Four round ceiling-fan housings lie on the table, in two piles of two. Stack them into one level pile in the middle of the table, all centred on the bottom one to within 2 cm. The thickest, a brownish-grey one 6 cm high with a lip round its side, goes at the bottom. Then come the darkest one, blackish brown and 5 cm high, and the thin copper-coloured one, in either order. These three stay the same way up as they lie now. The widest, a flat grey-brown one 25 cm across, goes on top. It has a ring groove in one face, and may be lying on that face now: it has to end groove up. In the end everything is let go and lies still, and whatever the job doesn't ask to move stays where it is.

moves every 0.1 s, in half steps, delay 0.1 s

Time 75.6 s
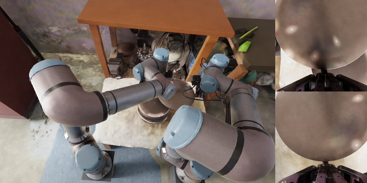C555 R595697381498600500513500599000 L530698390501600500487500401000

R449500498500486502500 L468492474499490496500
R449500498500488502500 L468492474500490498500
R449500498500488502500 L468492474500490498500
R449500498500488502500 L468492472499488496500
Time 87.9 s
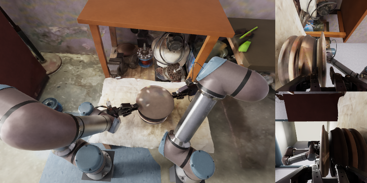C555 R558699382405499468500600499032 L501699363595500532500400500032

R490500497 L509500505
R490500497 L511498505
R490500497 L511498505
R492500497 L509498505
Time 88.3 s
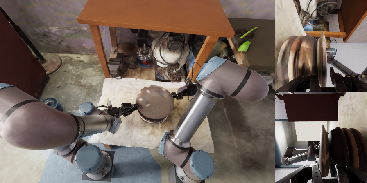C555 R557699382405499468500600499032 L502699363595501532500400501032

R494500499 L506498503
R496500499 L504498503
L502498502
hold
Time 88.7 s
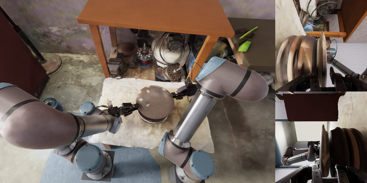C555 R556699382405500468500600500032 L503699364595500532500400500032

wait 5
R500500500500500500468 L500500500500500500468
R500500500500500500468 L500500500500500500468
R500500500500500500468 L500500500500500500468
hold
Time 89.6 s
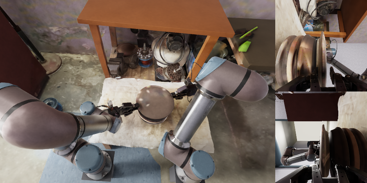C555 R556699382405500468500600500027 L503699364595500532500400500026

R500500500500500500478 L500500500500500500480
R500500500500500500487 L500500500500500500486
R500500500500500500487 L500500500500500500486
R500500500500500500487 L500500500500500500486
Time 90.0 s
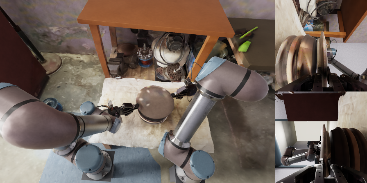C555 R556698382405500468500600500013 L503698364595500532500400500014

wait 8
R500494500 L500494500
R500488500 L500488500
R500476500508500503490 L500478500508500503490
R502466500517500506490 L500466500519500506490
R502458500525500509490 L500458502527500509490
R502456500527500509490 L500456502529500508490
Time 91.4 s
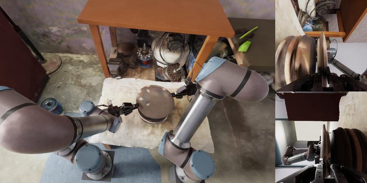C555 R556696382405500468499600503013 L503696364595501532501400498014

R502454500532500510490 L500454502532500510490
R500452500532500510490 L500452500534500510490
R500450500534500512490 L500450500534500510490
R500452500532500510490 L500452500532500510490
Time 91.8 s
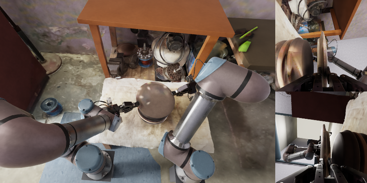C555 R556691382405500468495599515013 L503691364595500532505401485014

R500452502532500512490 L502452500534500510490
R500452502532500512490 L502450502534500512490
R500450502534500512490 L502450502534500512490
R500454500532500510490 L500452500532500510490
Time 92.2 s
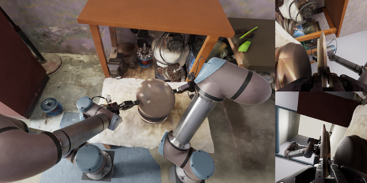C555 R556686382405500468490595528013 L503686364595500532510404472014

R500452500532500510490 L500452500534500510490
R500452500532500510490 L500452500534500510490
R500450500534500512490 L500450500534500512490
R500454500532500510490 L500452502534500510490
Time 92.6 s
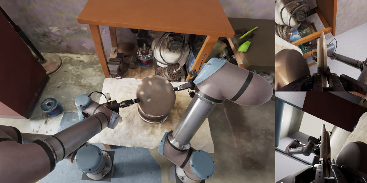C555 R556680382405500468486590541013 L503680364595500532514410460014

R500452500532500512490 L500452502534500510490
R500452500534500512490 L500450502534500510490
R500450500534500512490 L500448500534500512490
R500452500532500510490 L502452500532500510490
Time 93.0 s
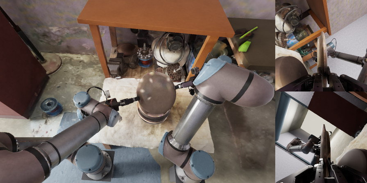C555 R556675382405500468482583553013 L503675364595500532518417448014

R500464500561500520490 L502462500561500520490
R500476500591500531490 L502474500591500531490
R500486500618498539490 L500484500618500539490
R500492500635498547490 L500490502637500547490
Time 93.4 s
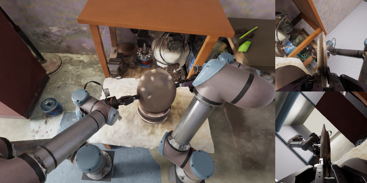C555 R556670382405500468476567570013 L503670364595500533524433430014

R500494500645498550490 L500494502647500550490
R500496500650500552490 L500496502652500551490
R500498500652500553490 L500496502654502551490
R500498500652500553490 L500498502654502553490
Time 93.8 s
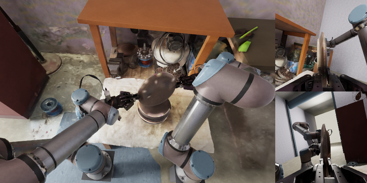C555 R556670382405500468468511594013 L503670364595500533532489406014

R500500500654500553490 L500496502656502553490
R502498500654500553490 L502496502656500553490
R500510500626500542490 L500510500626500542490
R500522500597498534490 L500522502599500532490
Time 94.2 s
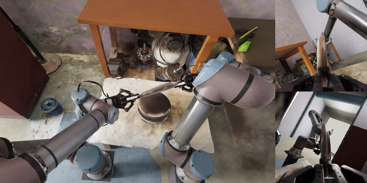C555 R556669382405500468473446580013 L503670364595501532527554420014

R500534500572498525490 L500534502573500523490
R500536498548498516490 L500534500550500516490
R500540498540500513490 L500538500542500513490
R500542498536500514490 L500540500538500511490
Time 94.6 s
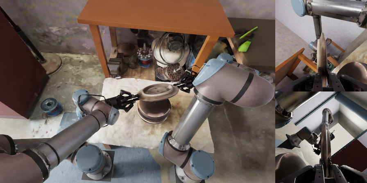C555 R556673382405500468481419556013 L503673364595500532519580444014

R500546498536500514490 L500544500538500513490
R500540500530500512490 L500538502532500510490
R500540500530500512490 L500540502532500512490
R500542500532500512490 L500540502534500512490
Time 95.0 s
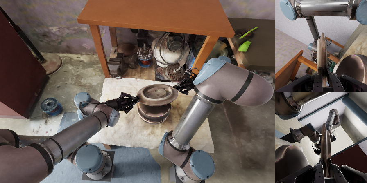C555 R556678382405500468485411543013 L503678364595500532515589456014

R498544500534500512490 L498544502536500512490
R498540498530500510490 L498538500532500510490
R498540498530500510490 L498538500532500510490
R498538498528500511490 L500536500529500508490
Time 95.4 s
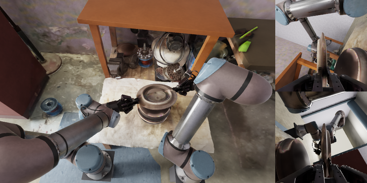C555 R556683382405500468489405531013 L503683364595500532510594469014

R500538500528498511490 L500536500529500508490
R500536500528498511490 L500534500529500508490
R500532500523498509490 L500530500525500509490
R500530498521500507490 L500528500523500507490
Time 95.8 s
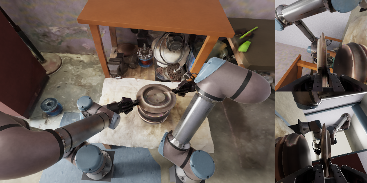C555 R556687382405500468493402519013 L503687364595500532507598480014

R500526498519500508490 L500526500521500507490
R500526498519500508490 L500524500519500506490
R500522500517500508490 L500522502519500506490
R498522500517500506490 L500520502517500506490
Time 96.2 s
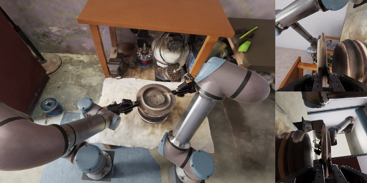C555 R556690382405500468496401511013 L503691364595500532504599489013

R498520500515500506490 L498518502515500504490
R498518500513500504490 L498518500515500504490
R498516498511500505490 L498516500513500504490
R498514498511500505490 L500514500513500504490
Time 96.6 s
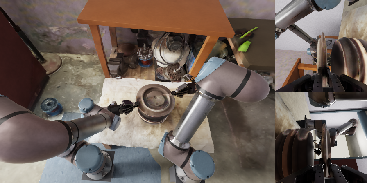C555 R556693382405500468498400504013 L503693364595500532501600495013

R500512498508500503490 L500510500510500503490
R500510500 L500510500506500501490
R500510500 L500508500
R500508500 L500508500
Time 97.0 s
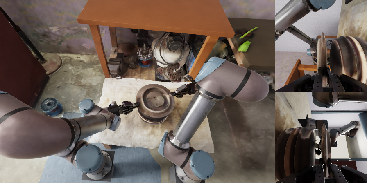C555 R556694382405501468499400500013 L503695364595500532500600499013

R500508500 L500508500
R500508500 L500508500
R500510498 L500508500
R500510498 L500508500
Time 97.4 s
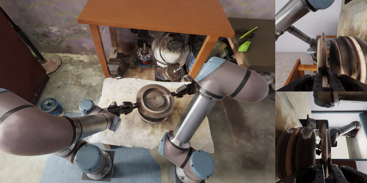C555 R556695382405501468499400500013 L503695364595500532500600499013

R500508498 L500508500
R500508498 L500508500
R500508500 L500508500
R500508500 L500508500
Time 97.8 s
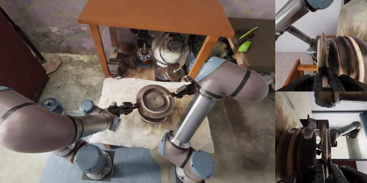C555 R556696382405501468499400499013 L503697364595500532500600499013

R500508500 L500508500
R500506500 L500506500
R500504498
R500504498
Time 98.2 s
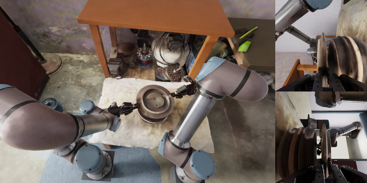C555 R556697382405501468499400499013 L503697364595500532500600499013

hold
hold
hold
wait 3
R500498500498500500514 L500498500502500500514
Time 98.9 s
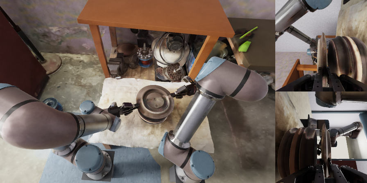C555 R556698382405501468500400500013 L503698364595500532500600499013

R500498500498500500510 L500498500502500500509
R500498500498500500510 L500498500502500500509
R500498500500500500510 L500498500500500500509
R500500500500500500508 L500500500500500500506
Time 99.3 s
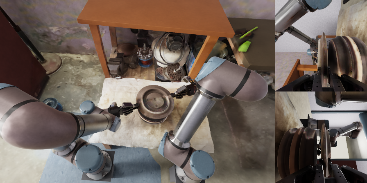C555 R556698382405500468500400500020 L503698364595500532500600500021

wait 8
R504500501 L496500499
R506500503 L492500497
R506506503 L492506497
R508512503 L494514497
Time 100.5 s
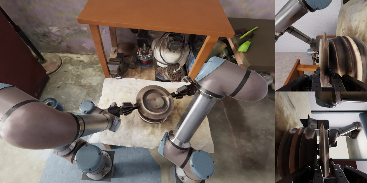C555 R556698382405500468500400500023 L503698364595500532500600500023

R506520503 L494520499
R506524501 L496526499
R511520505 L490520497
R517514506 L485514494
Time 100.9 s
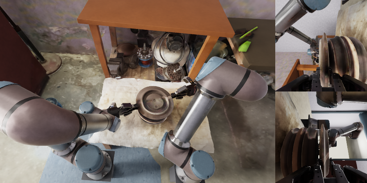C555 R557699382405500468500400500023 L502700364595500532500600500023

R519508508 L481508492
R521504507 L479506493
R521502507 L479504493
R521500505 L481502492
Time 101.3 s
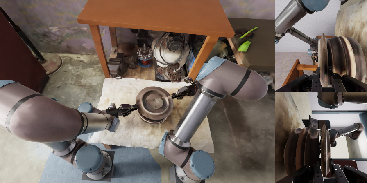C555 R558701383405500468500400500023 L500701363595500532500600500023

R519500506 L481502494
R517500506 L483500494
R515500506 L485500494
R515500504 L485500494
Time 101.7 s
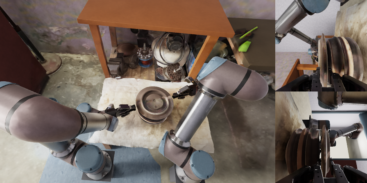C555 R561701384405500468500400500023 L498701363595500532500600500023

R513500504 L487502494
R513500504 L489502495
R510500503 L489502495
R510500503 L492500497
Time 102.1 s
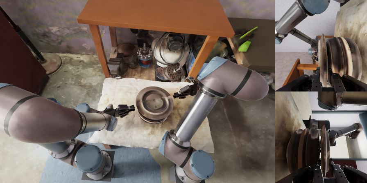C555 R562701384405500468500400500023 L496701362595500532500600500023

R510500503 L492500497
R508500503 L492500497
R508500503 L492500497
R508500503 L492500497
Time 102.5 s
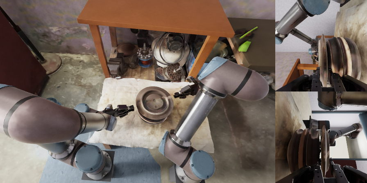C555 R563701385405500468500400500023 L495701362595500532500600500023

R508500503 L492500497
R510500503 L492500497
R510500503 L492500497
R508500503 L492500497
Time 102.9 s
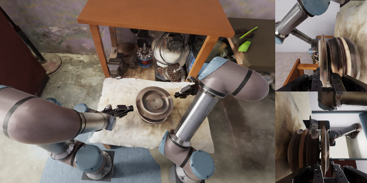C555 R564701385405500468500400500023 L494701361595500532500600500023

R506500503 L494502497
R504500501 L496502499
hold
hold
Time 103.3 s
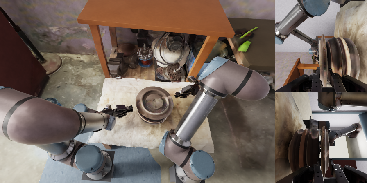C555 R565701385405500468500400500023 L494701361595500532500600500023

hold
hold
hold
hold
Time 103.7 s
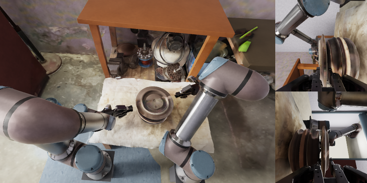C555 R565701385405500468500400500023 L494701361595500532500600500023

hold
hold
hold
hold
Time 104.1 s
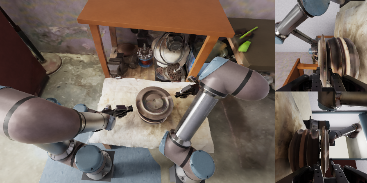C555 R565701385405500468500400500023 L494701361595500532500600500023

hold
hold
hold
hold
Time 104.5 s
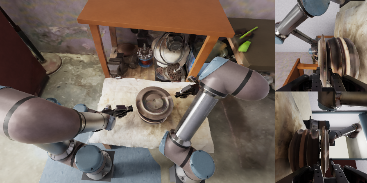C555 R565701385405500468500400500023 L494701361595500532500600500023

done
